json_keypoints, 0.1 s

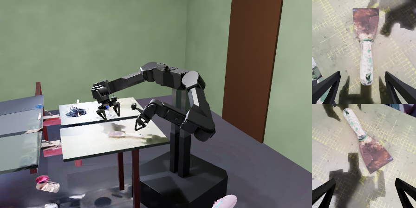R 583 -57 95, -3 56 -83, 100 6 1, 99. L 533 133 78, 32 -47 -82, -83 -56 -1, 74. Base. Camera 1543 1348 794, -65 -68 -34, -72 69 0
{"right": {"points": [586.7, -123.9, 194.4, 523.7, -60.6, 94.4, 642.9, -53.6, 95.1]}, "left": {"points": [494.7, 189.0, 176.6, 494.3, 106.6, 77.4, 572.5, 159.0, 78.3]}, "base": [0.0, 0.0, 0.000]}

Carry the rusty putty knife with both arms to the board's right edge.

{"right": {"points": [586.6, -123.5, 194.5, 523.7, -60.5, 94.4, 642.8, -53.3, 95.2]}, "left": {"points": [494.7, 182.6, 161.2, 494.1, 99.2, 62.7, 572.5, 152.4, 62.9]}}
